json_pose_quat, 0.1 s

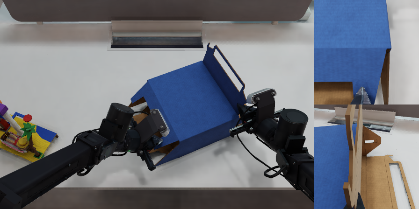R 436 -219 158, 84 41 -36, 41 -91 -8, 2. L 351 12 112, 31 -68 -67, -91 -41 -1, 0. Camera -3 10 867, 53 1 -85, 1 -100 -1
{"right": {"position": [0.436, -0.219, 0.158], "rotation": [0.153, -0.810, -0.153, -0.546], "gripper": 0.002}, "left": {"position": [0.351, 0.012, 0.112], "rotation": [0.218, 0.764, -0.499, 0.345], "gripper": 0.000}}

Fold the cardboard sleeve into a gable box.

{"right": {"position": [0.434, -0.220, 0.149], "rotation": [0.152, -0.817, -0.153, -0.534], "gripper": 0.000}, "left": {"position": [0.357, -0.002, 0.092], "rotation": [0.217, 0.766, -0.498, 0.343]}}
